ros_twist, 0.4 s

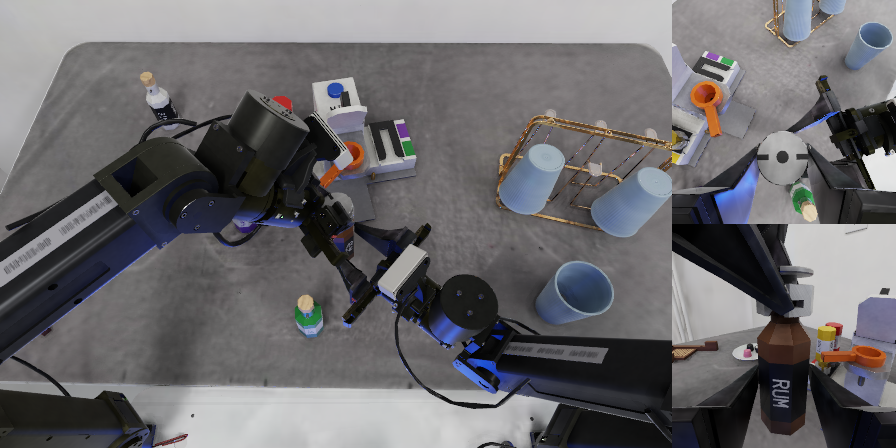R 253 -1 186, 64 77 0, 77 -64 0, 42. L 259 8 253, 30 -54 -78, -84 -54 5, 39. Camera -1 -3 726, 46 2 -89, 2 -100 -1

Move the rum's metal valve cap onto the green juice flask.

right_twist: {linear: {x: 0.001, y: -0.001, z: -0.001}, angular: {x: 0.00, y: 0.00, z: -0.01}}
right_gripper: {position: 0.000}
left_twist: {linear: {x: -0.002, y: -0.001, z: 0.000}, angular: {x: 0.05, y: 0.02, z: 0.62}}
left_gripper: {position: 0.000}
